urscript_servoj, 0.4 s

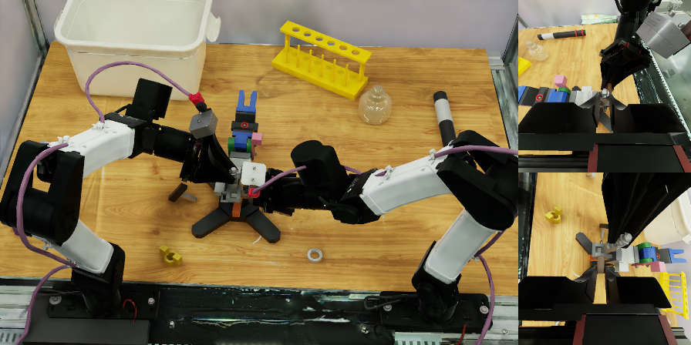R joints 61 79 30 25 -8 -37, 187 33 115, 33 85 -41, 86 -9 50, 12. L joints -19 71 40 -19 69 48, 197 78 170, -8 -96 -27, -100 8 0, 16. Camera -668 0 1199, 64 2 -77, 3 -100 0
servoj([1.0613, 1.3832, 0.5160, 0.4402, -0.1349, -0.6504]) # right
rq_move(221) # right
servoj([-0.3371, 1.2344, 0.7001, -0.3394, 1.2031, 0.8424]) # left
rq_move(209) # left

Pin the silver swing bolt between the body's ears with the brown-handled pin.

servoj([1.1900, 1.4855, 0.3651, 0.8315, 0.0953, -0.9540]) # right
rq_move(255) # right
rq_move(255) # left
